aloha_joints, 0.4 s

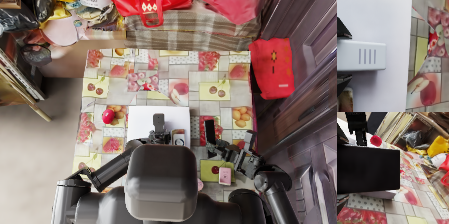R joints 33 -42 2 -110 -64 30 26, 310 -195 150, 50 76 -41, 35 -61 -71, 75. L joints -4 20 -50 -102 69 27 71, 358 39 74, 53 6 -85, 11 -99 0, 53. Camera 24 -21 1380, 32 2 -95, 7 -100 0
[-0.064, 0.352, -0.869, -1.784, 1.204, 0.469, 1.235, 0.50, 0.574, -0.738, 0.028, -1.928, -1.123, 0.519, 0.462, 0.70]

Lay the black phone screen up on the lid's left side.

[-0.024, 0.413, -0.832, -1.931, 1.279, 0.480, 1.247, 0.51, 0.574, -0.738, 0.028, -1.928, -1.123, 0.519, 0.462, 0.32]
